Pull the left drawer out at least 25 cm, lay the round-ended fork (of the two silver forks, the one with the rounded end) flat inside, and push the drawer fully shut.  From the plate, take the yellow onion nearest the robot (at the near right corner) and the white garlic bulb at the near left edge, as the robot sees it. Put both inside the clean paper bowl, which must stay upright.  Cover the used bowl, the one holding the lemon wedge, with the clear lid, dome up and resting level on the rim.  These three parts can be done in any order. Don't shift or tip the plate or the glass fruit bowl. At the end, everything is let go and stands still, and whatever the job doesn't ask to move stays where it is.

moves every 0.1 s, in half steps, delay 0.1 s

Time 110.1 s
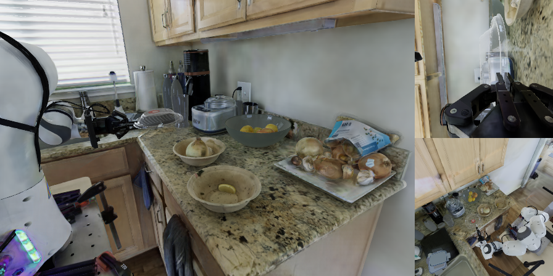C521 R422570477598500520500600501009e345480385

R604464343498534498491e539418490
R603466345500534500491
R603468349500534502491
R605470349501536504491
R605474349503536504491
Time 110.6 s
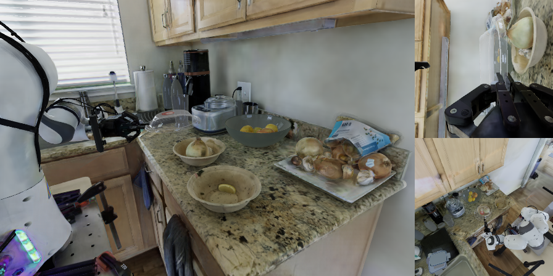C521 R445565447600497500503600499009e351469383

R603480349503538504491
R601488350503538506491e561446515
R600496352503538508491e566452521
R602502354503538510491
R602504356505538509491
